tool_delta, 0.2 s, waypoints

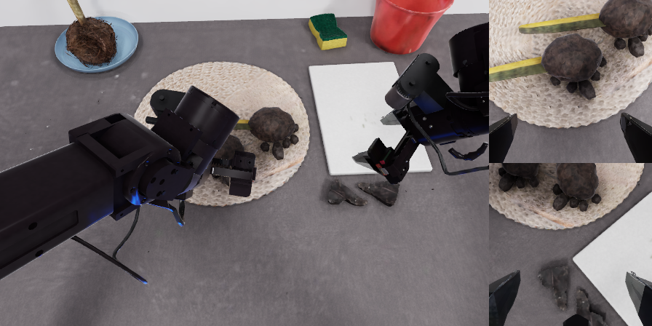R 200 446 325, -45 82 35, 61 1 79, 91. L -66 471 292, 7 83 55, 99 2 -16, 92. Camera 602, 0 84 54, 100 0 0

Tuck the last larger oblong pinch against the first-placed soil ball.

R500500500500500500501 L501501498499501500501
